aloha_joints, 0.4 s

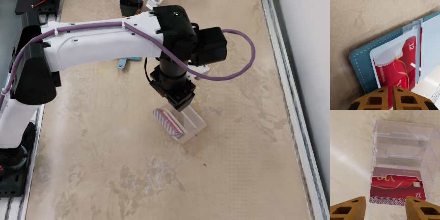R joints 15 126 118 -83 0 -27, 410 -196 124, -1 -1 -100, 66 -75 0, 38. L joints -8 113 64 -48 41 10, 285 155 22, -19 -63 -75, -22 -72 66, 0. Camera 382 -537 753, 2 44 -90, 100 -3 1
[-0.138, 1.974, 1.112, -0.830, 0.716, 0.174, 0.00, 0.259, 2.204, 2.067, -1.442, -0.006, -0.472, 0.41]

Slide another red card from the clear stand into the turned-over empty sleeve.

[-0.140, 2.008, 1.089, -0.808, 0.609, 0.168, 0.00, 0.254, 2.157, 1.903, -1.316, -0.004, -0.429, 0.41]
